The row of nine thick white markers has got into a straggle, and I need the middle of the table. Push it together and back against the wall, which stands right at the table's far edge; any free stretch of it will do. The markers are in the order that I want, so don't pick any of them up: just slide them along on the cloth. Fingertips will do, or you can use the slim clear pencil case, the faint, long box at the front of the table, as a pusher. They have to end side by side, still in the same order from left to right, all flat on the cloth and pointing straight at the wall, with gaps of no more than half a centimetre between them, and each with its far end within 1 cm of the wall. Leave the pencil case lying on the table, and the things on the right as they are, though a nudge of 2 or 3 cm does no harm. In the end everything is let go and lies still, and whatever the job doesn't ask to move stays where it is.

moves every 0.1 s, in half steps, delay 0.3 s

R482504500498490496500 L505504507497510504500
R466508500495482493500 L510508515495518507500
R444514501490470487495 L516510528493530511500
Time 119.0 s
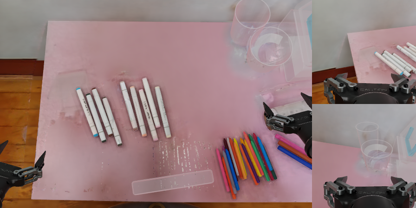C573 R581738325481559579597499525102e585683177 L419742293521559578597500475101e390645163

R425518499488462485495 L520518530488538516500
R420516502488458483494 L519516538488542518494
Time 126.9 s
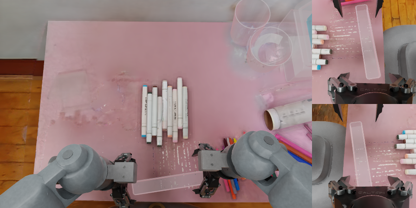C573 R524764277466594501500499600090e612676213 L489765272535594500499500400092e397682211

hold
hold
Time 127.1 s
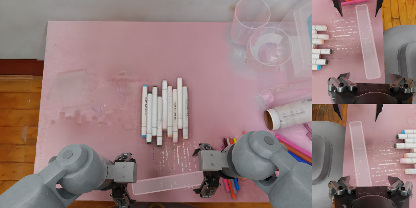C573 R525764277467594501500499600090e612676213 L489765272535594500499500400092e397682211

R513500492500490500490 L499500512
R527498487500480500490 L499500522
R531508486500478500480 L499502524e523516493
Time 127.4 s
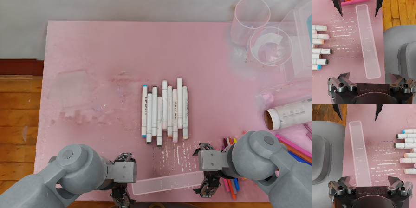C573 R525764277467594501500499600090e613676214 L489765272535594500499500400092e397682211

R525518487500480500486 L500504518e530520484
R515534488500490500484e493506493 L501504506
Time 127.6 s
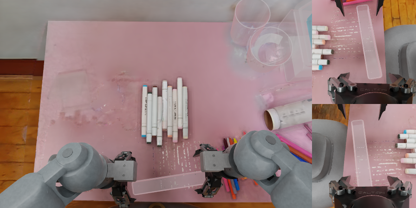C573 R527764276467594499493498600083e614674214 L489764275535594500499501400092e398683212

R507542495500498500491e482518488 L498504500
R497528492498500500466 L500504496e512506482
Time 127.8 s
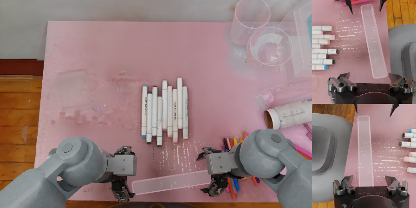C573 R529765275466594498487498599075e616673215 L489764277535594500498501400092e400684212

R500508498498500500470 L500504496e512506482
R496500498498500500480 L502504496
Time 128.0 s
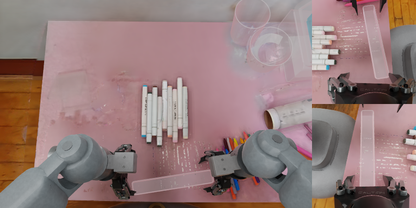C573 R531770274467594497484498599064e615674214 L489764278535594500499501400092e402686211

R496500498500500500495
R496500498
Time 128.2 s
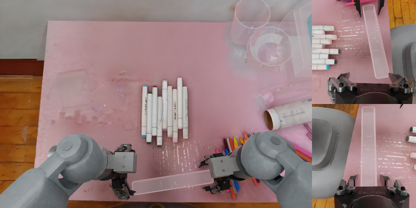C573 R531771274467594497484498599047e614675213 L489764277535594500499501400092e402686210

R496500497
R498500496
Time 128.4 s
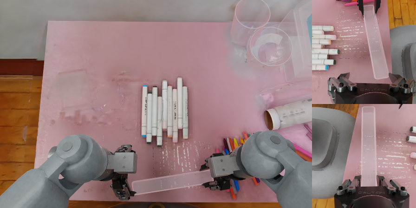C573 R531771274467594496484499599036e614675214 L489764277535594500499500400092e403686210

R485500490500510500500
R474500485500520500500
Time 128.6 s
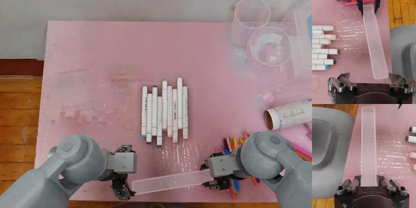C573 R531771275467594497484498599036e614675214 L489765277535594500499500400092e403686210

R469500480498520502500 Le516508480
R474498485500520502500 Le521510475
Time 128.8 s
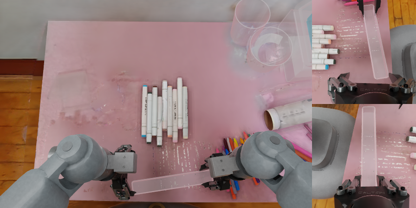C573 R531771274467594497486498599036e614675213 L489765277535594500499500400092e403686210

R485498496500512502524e478516468
R494498499500502500524e479514478
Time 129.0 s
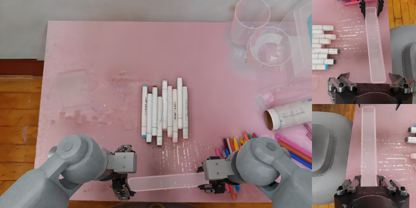C573 R528771273467594499493498600036e613676210 L489765277534594500499500400092e404687209

R499502512500502500538
R497506512500502500525 Le523510475
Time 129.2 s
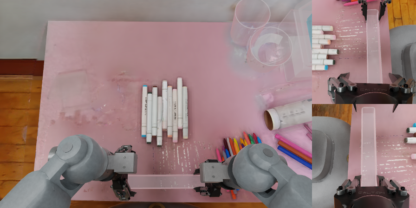C573 R525771271466594501500499600042e610678207 L489765277535594500499500400092e405688207

R498510520500500500527 Le527512473
R499510522500500500516 L502500496
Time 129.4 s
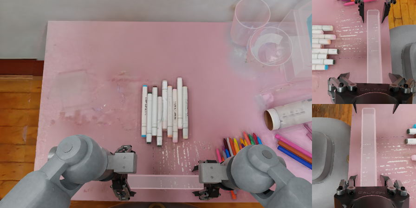C573 R525771272467594501500499600064e609679206 L489765277535594500499500400092e406688207

R502506514500500500510e481514496
R500502504e485510490
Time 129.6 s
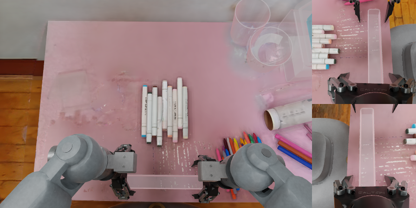C573 R525772273467594502500499600079e608679206 L489765277535594500499500400092e407689206

hold
hold
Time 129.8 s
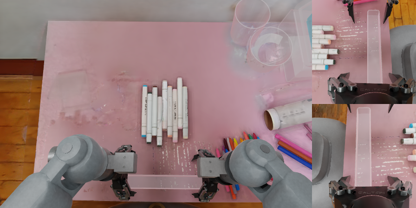C573 R525772275467594502500498600091e606681207 L489765277535594500499500400092e408689205

hold
hold
